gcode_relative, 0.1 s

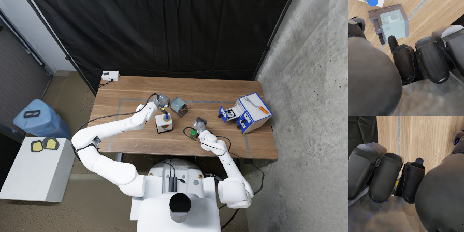R 475 -171 128, 42 -63 -65, -85 -53 -4, 60, tips -65 -131 229, -61 -202 229, -27 -140 130, -8 -146 122, 9 -152 116. L 531 98 251, -1 0 -100, 100 -8 -1, 43, tips -63 146 219, -63 199 219, -28 152 127, -8 157 118, 9 162 111. Camera -86 39 1314, 47 1 -88, 3 -100 1

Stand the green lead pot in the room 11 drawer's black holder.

T1 G91 G1 X-7.0 Y9.8 Z-4.0 A2.2 B0.8 C0.9 S62.0
T2 G91 G1 X0.0 Y0.0 Z0.0 A0.0 B0.0 C0.0 S43.8
